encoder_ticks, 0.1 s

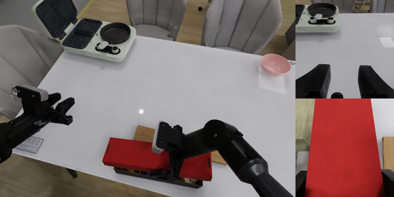R joints 32 99 -76 38 61 -75, 261 4 144, -12 60 -79, 99 5 -11, 79. L joints 22 68 -39 -83 32 95, 345 317 225, 89 -17 -42, -19 -98 0, 29. Camera 105 -3 695, 54 12 -83, 22 -97 0
2407,3169,1184,2482,2747,1199,79,2303,2816,1603,1100,2408,3125,29

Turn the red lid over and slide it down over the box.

2420,3175,1227,2478,2687,1181,75,2303,2814,1605,1098,2410,3133,30
